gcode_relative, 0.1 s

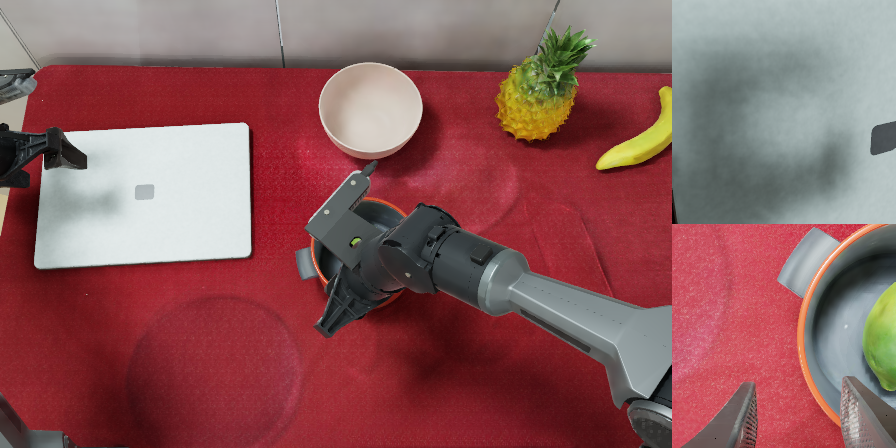R 238 -2 135, 13 29 -95, 79 -61 -8, 35. L 418 405 71, 18 -43 -88, 5 -89 44, 100. Camera -10 11 961, 37 0 -93, 1 -100 0

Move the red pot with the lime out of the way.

T1 G91 G1 X-2.4 Y-2.0 Z-0.4 A-0.4 B-0.5 C0.5 S34.1
